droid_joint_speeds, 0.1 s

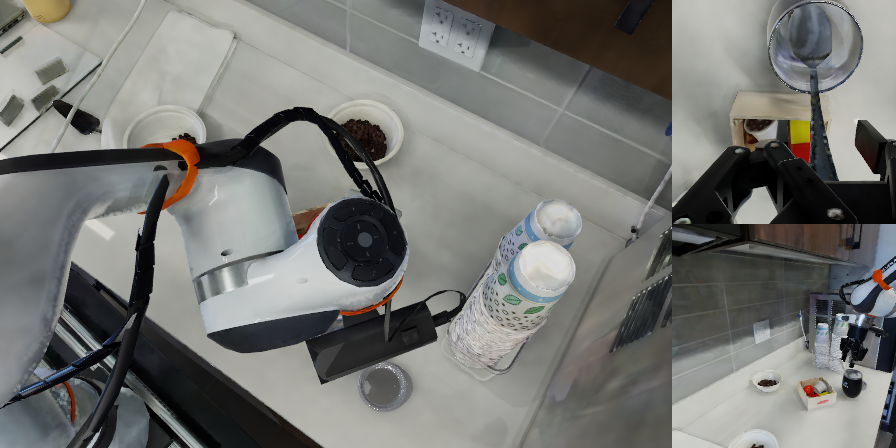R joints 3 -22 -35 -157 3 138 -94, 350 -158 177, 12 21 -97, -87 49 0, 50. Camera 170 -318 852, 35 29 -89, 64 -76 0

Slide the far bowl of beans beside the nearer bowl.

[-0.17, -0.22, 0.05, 0.21, -0.15, -0.43, 0.04, 0.41]
